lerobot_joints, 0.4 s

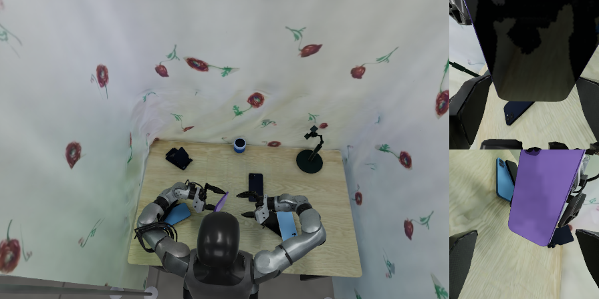R joints -99 -75 114 12 18 -68 8, 237 -59 183, -3 93 -36, 60 31 74, 81. L joints -65 61 -69 20 -32 -58 -46, 254 28 155, -8 -96 -27, -64 26 -72, 70. Camera -86 -6 1206, 48 3 -87, 9 -100 1
{"right_j1.pos": -98.6, "right_j2.pos": -75.0, "right_j3.pos": 114.0, "right_j4.pos": 11.5, "right_j5.pos": 17.9, "right_j6.pos": -68.3, "right_j7.pos": 7.8, "right_grip.pos": 100, "left_j1.pos": -64.7, "left_j2.pos": 61.4, "left_j3.pos": -68.9, "left_j4.pos": 19.9, "left_j5.pos": -31.8, "left_j6.pos": -58.3, "left_j7.pos": -46.1, "left_grip.pos": 86}

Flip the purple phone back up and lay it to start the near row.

{"right_j1.pos": -94.0, "right_j2.pos": -78.0, "right_j3.pos": 110.3, "right_j4.pos": 3.8, "right_j5.pos": 13.8, "right_j6.pos": -66.7, "right_j7.pos": -2.9, "right_grip.pos": 100, "left_j1.pos": -59.8, "left_j2.pos": 57.2, "left_j3.pos": -65.7, "left_j4.pos": 22.5, "left_j5.pos": -30.0, "left_j6.pos": -63.1, "left_j7.pos": -37.5, "left_grip.pos": 36}
